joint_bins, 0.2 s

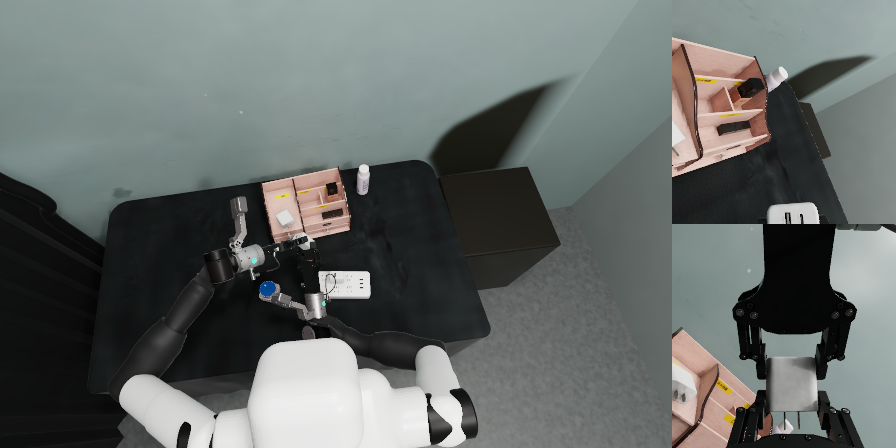R joints 27 12 -78 -79 -7 26 -76, 472 27 210, 92 4 39, -27 -66 70, 48. L joints -40 47 42 -106 -123 40 28, 483 50 235, 44 -74 -52, -27 -65 71, 47. Camera 24 -38 1240, 45 -2 -89, -9 -100 -2

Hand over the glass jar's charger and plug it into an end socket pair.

128 128 128 128 128 128 128 30 128 128 128 128 129 128 128 9
